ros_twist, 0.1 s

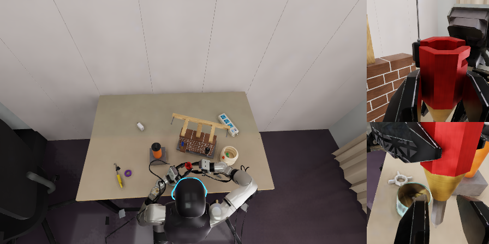R 255 -22 162, 3 95 -32, 99 2 16, 29. L 246 -9 210, 52 -82 24, -84 -54 -4, 34. Camera -128 33 1189, 56 0 -83, 4 -100 3

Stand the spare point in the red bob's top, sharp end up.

right_twist: {linear: {x: -0.012, y: -0.107, z: 0.021}, angular: {x: -0.07, y: 0.04, z: 0.04}}
right_gripper: {position: 0.030}
left_twist: {linear: {x: 0.001, y: -0.004, z: 0.004}, angular: {x: 0.00, y: 0.00, z: 0.00}}
left_gripper: {position: 0.000}
